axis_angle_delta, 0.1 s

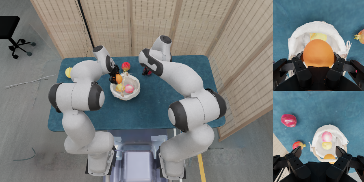R 534 -39 289, 6 29 -95, -98 22 0, 85. L 515 166 175, -5 -29 -96, 98 -18 0, 67. Camera -168 0 1268, 47 1 -88, 4 -100 1

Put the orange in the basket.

right position: 0.0 0.0 0.0; rotation: 0.80 -0.11 0.59 0.1; gripper: 8.5
left position: 1.0 -1.4 -2.1; rotation: 0.05 0.01 1.00 2.5; gripper: 2.8
